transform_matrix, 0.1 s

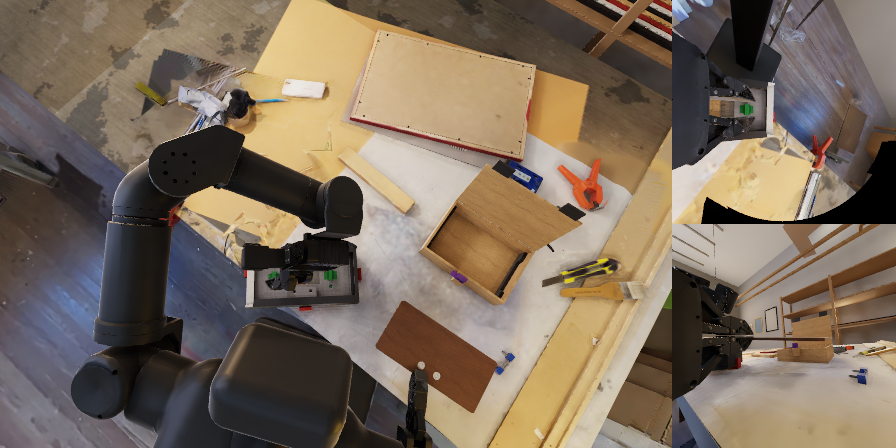R 142 -247 106, 97 22 5, 3 10 -99, 4. L 232 142 112, -19 47 -86, 92 40 2, 31. Camera 158 -38 957, 27 9 -96, 36 -93 1
right matrix: 0.221 0.028 0.975 0.142 -0.971 0.101 0.218 -0.247 -0.092 -0.995 0.049 0.106; gripper: 0.004
left matrix: -0.352 0.916 -0.193 0.232 0.784 0.401 0.473 0.142 0.510 0.015 -0.860 0.112; gripper: 0.031

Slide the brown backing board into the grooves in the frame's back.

right matrix: 0.231 0.029 0.973 0.150 -0.969 0.102 0.227 -0.245 -0.093 -0.994 0.052 0.110; gripper: 0.000
left matrix: -0.352 0.916 -0.192 0.232 0.784 0.401 0.474 0.142 0.511 0.017 -0.860 0.112; gripper: 0.030
